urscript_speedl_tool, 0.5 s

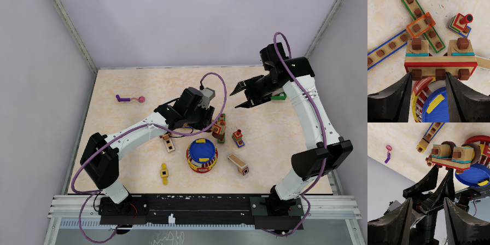R 170 669 477, -38 89 27, 34 40 -85, 44. L 60 793 453, 59 68 43, 74 -24 -63, 45. Camera 959, -3 87 50, 100 4 0

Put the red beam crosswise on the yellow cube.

speedl(in_tool([0.000, -0.002, 0.000, 0.00, -0.01, -0.01]), a=5) # right
rq_move(136) # right
speedl(in_tool([0.000, -0.074, -0.022, 0.31, -0.23, -1.29]), a=5) # left
rq_move(171) # left
